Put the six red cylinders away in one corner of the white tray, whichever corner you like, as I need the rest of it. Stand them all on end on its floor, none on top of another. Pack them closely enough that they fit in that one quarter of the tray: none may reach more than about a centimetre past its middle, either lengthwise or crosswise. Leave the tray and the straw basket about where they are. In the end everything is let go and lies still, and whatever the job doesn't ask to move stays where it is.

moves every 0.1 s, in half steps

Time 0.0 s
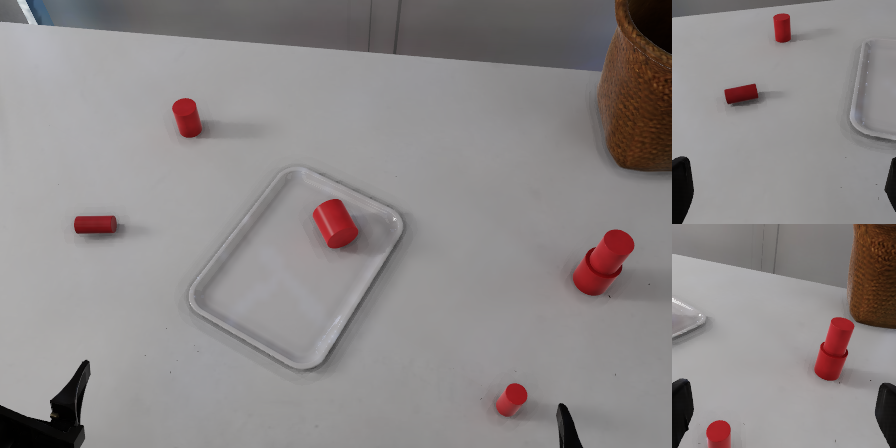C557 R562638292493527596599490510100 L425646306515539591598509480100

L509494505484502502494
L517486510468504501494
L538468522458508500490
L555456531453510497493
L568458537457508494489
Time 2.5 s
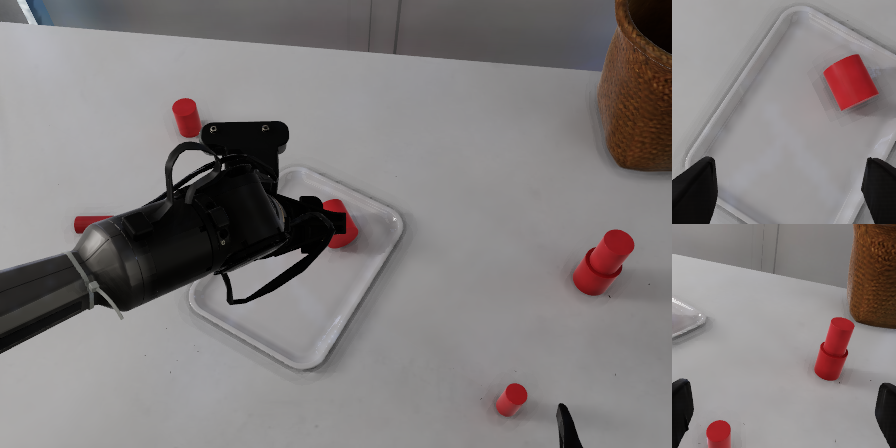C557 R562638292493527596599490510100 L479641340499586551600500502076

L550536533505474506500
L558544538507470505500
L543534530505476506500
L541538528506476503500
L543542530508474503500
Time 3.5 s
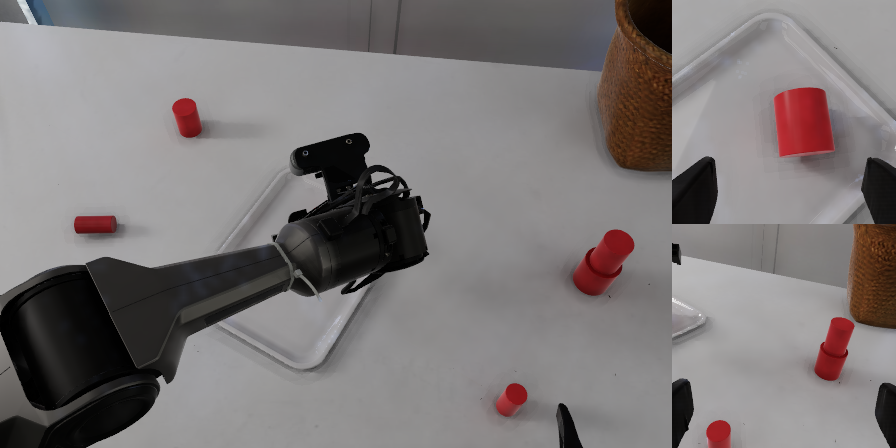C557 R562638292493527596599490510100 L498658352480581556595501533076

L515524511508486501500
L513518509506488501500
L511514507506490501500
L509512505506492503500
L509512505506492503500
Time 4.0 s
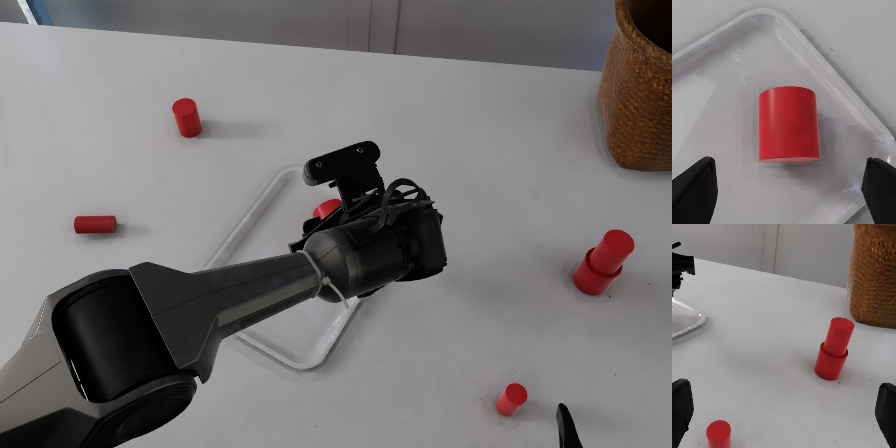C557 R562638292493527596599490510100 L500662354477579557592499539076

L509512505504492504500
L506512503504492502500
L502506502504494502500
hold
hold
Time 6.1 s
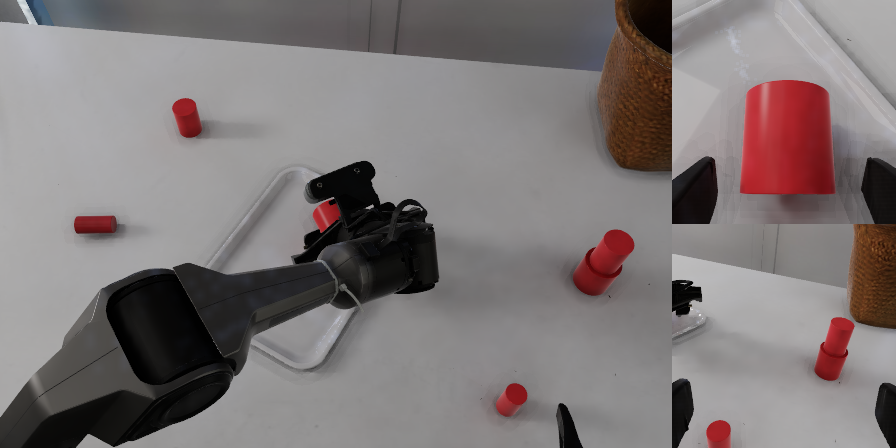C557 R562638292493527596599491510100 L499675359473577558591500542076

L498506504
L498506504
L498506504
L498504502500500500460
L500502502500500500460
L500502500500500500471
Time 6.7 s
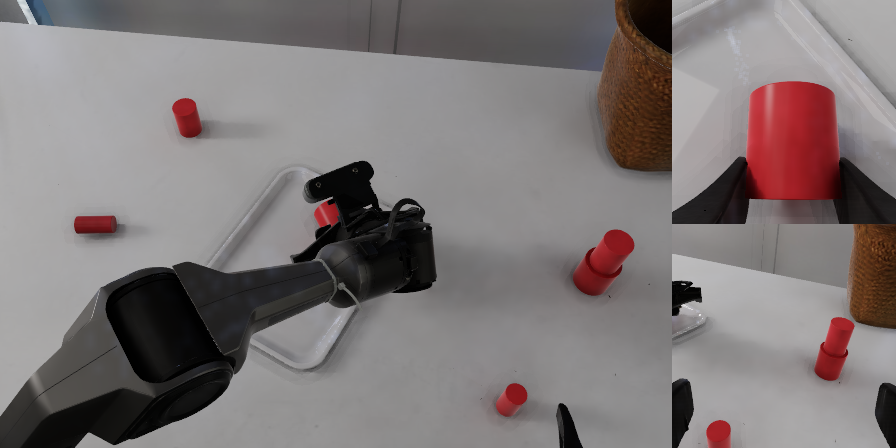C557 R562638292493527596599491510100 L499676359474577558591499542044

L500500500500500500490
L500500500500500500490
L500502500500500500490
R505496510483502496491 L500488500
R508492521469506493491 L500472500
R515486535459508490487 L500470500491494489490
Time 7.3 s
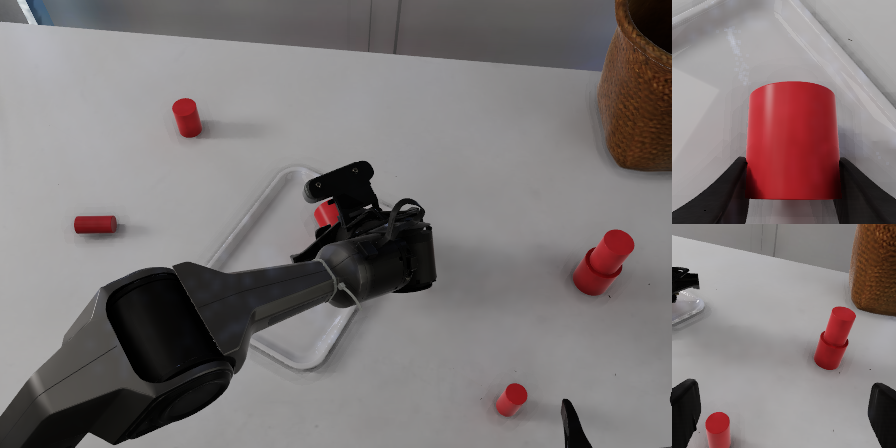C557 R562638293494537593599490510090 L499676359474577558591499542044

R519482546455508488491 L502470498484486477490
R528486558452508487486 L502468498477480468490
R533488567452508485490 L504468498474480464490
R532494575455502488487 L504470496474482464490
R532496579457500492491 L506470495477482466490
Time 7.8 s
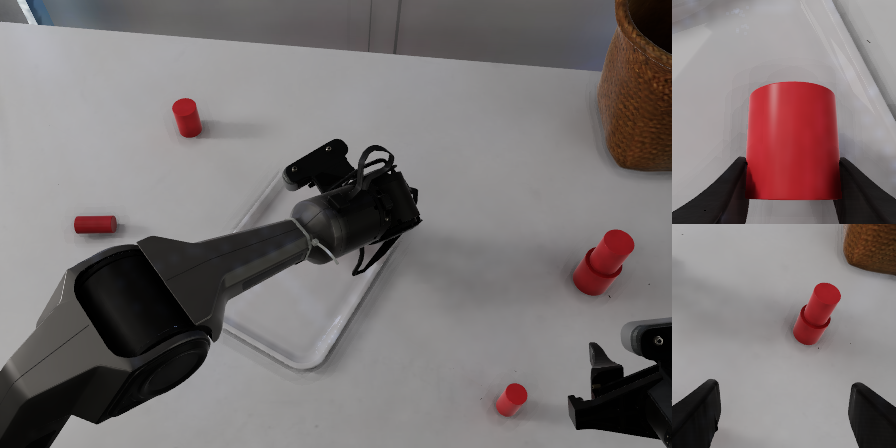C557 R568635305503565576598484509068 L498673360483589542583490555044

R529500565465498493495 L510472497483488472490
R527506566470496497500 L512472497485490473490
R529512569470494499500 L512474497485490475490
R532516577468490501500 L512472499483488474490
R521510554478492502500 L512474499488492479490
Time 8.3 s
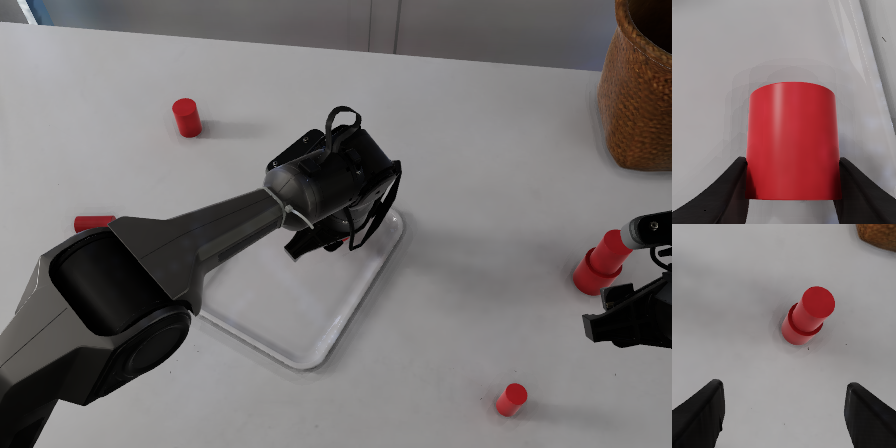C557 R573637320502581559598486517066 L498672360494595530574484565044

R521518552480490504500 L512472499490494479490
R524522558480488504500 L510474497488494479490
R531528571476484504500 L510472499485492475490
R524524556482488506500 L510472499490494481490
R521528550485486508500 L512470501487490475490
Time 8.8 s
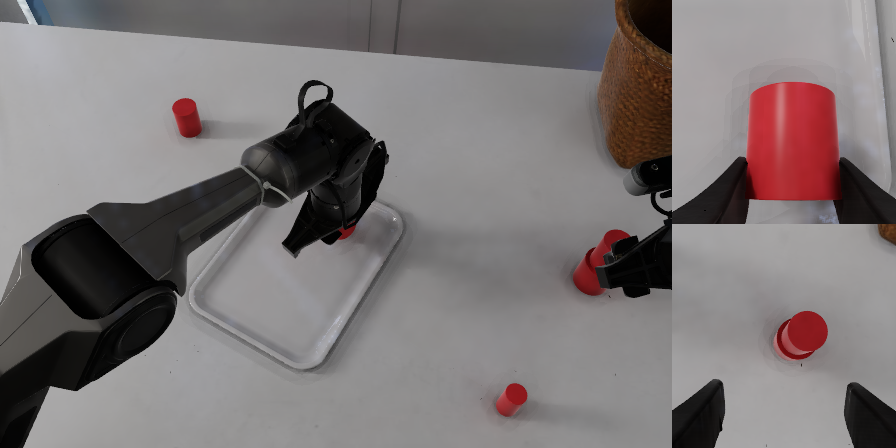C557 R578641332495588547596492526066 L498671360504598522567481572044

R519532548487484509500 L514470501483488472490
R516526539491488507500 L512470501485490473490
R513522531491488507500 L512470503483490472490
R513520529490490505500 L512474501481488468490
R510514521494492505500 L512474501485492473490
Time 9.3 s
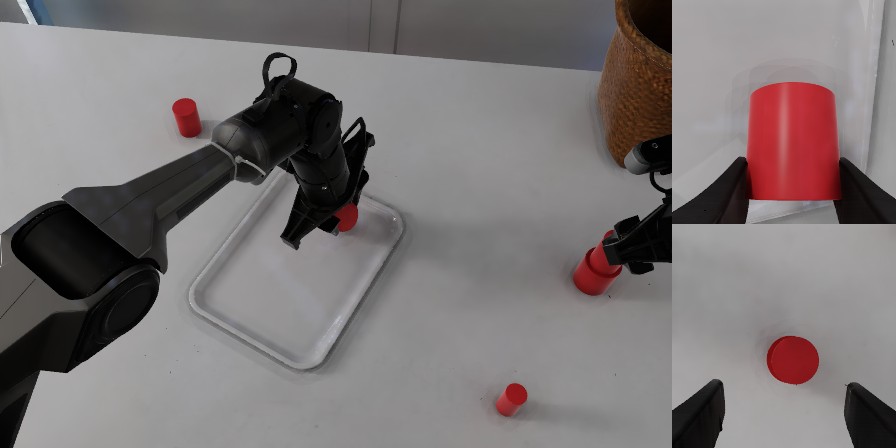C557 R580646340487591541594498534066 L499669362519597512555479581044

R508514515494494505500 L514478501483490472490
R507512513496496504500 L514480501481488468490
R507508511 L516480502476484462490
R505506506 L515484505474484460490
R504502502 L512488503472484461490
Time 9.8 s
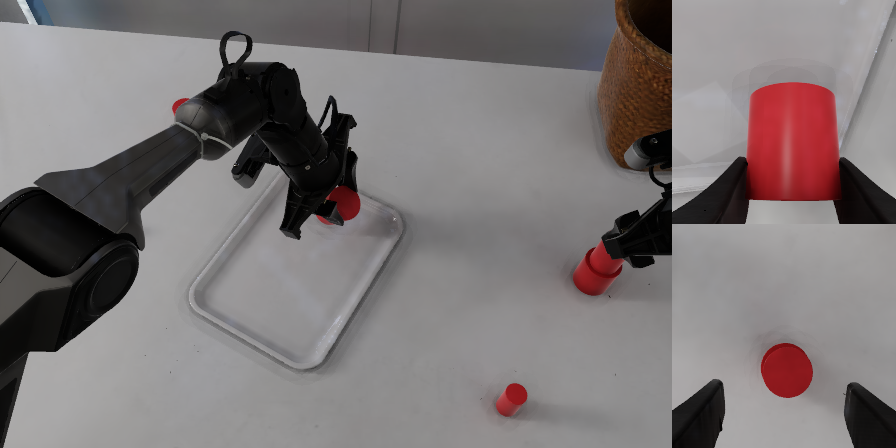C557 R581648342485591539593500536066 L500667364539592503540480590044

L512490503472484461490
L514490501472484461490
L514490501472484461490
L514490501472484461490
L514490501472484459490
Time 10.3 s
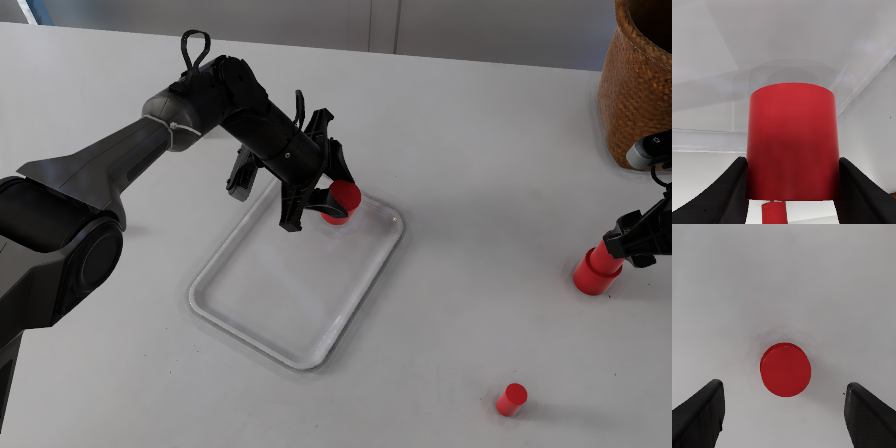C557 R581648342484591539593501536066 L500667366560580495521490597044

L514488501474484458490
L514488503474484458490
L514486499483490470490
L512486497490498481490
L511484493497502490490
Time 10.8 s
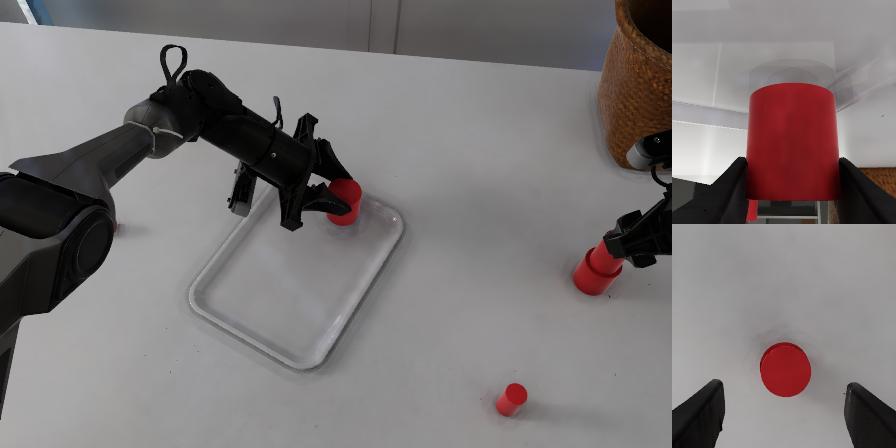C557 R581648342484591538593501536066 L501668367574567493510500600044

L511484493499504492490
L509484493499504492490
L509484493499504494490
L508486495499504494490
L506490497
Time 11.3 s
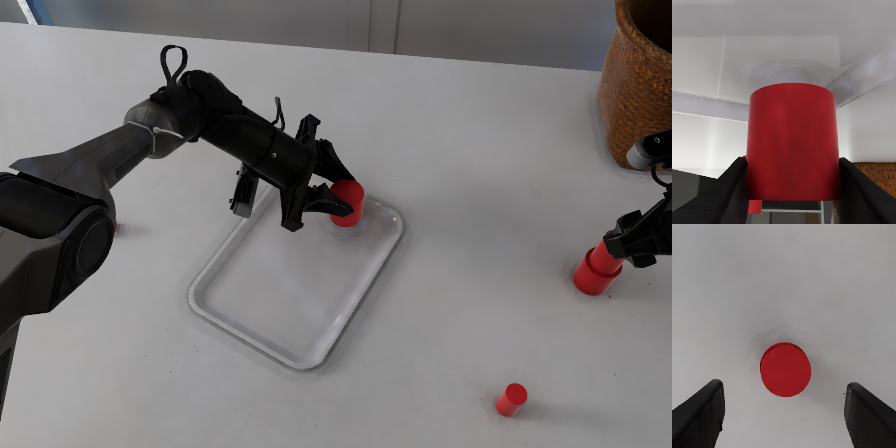C557 R581648342484591538593501536066 L502667367575565491511500599044

L504492500
L502496502
hold
hold
hold
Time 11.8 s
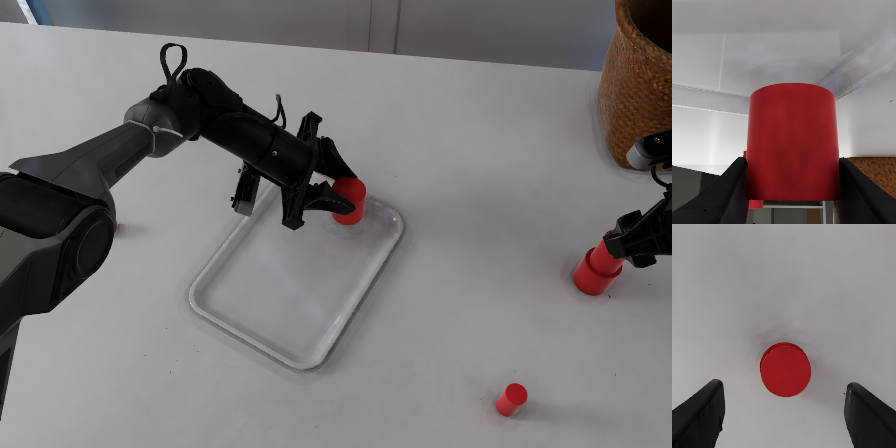C557 R581648342484591538593501536066 L502666367576564491512500599044

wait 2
R499524510
R498550520504500498500
R496562524 L494516501
R492564521 L490528503500498498490
R491548515 L490530503
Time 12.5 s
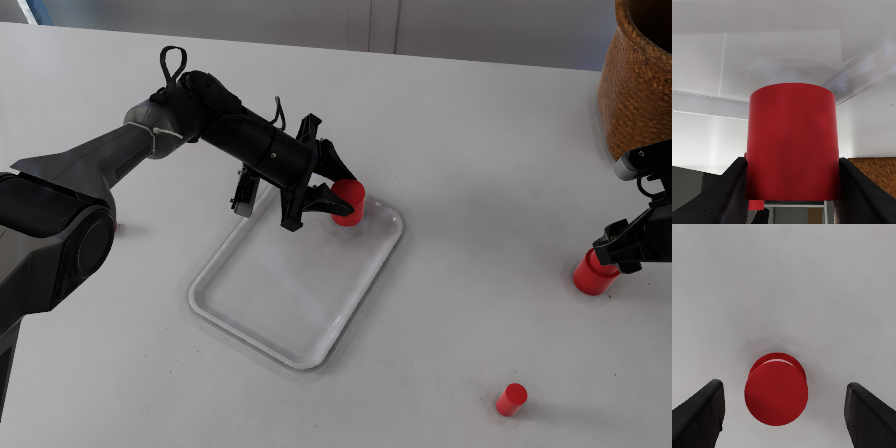C557 R582657345485591539593500536066 L502667367577564491512499599044

R491532511 L492530503
R495518507 L496520504
R494510503 L499514506
R496506500 L497508506
R496506500 L497508506
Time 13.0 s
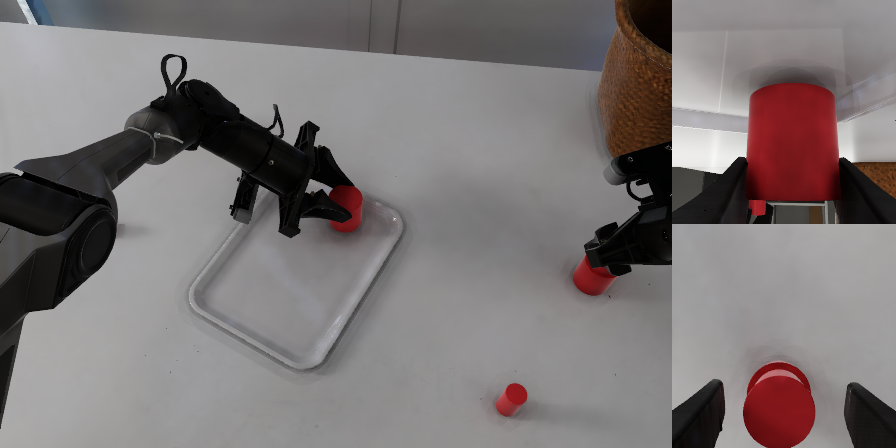C557 R581659346485590540593500536066 L502670366577563490513500599044

R496504498 L499506506
R496504498 L499506506
R496504500500500500460 L498506504502498502516
R498502500500500500460 L498506502500498500516
R498500500500500500472 L498504500500500500512
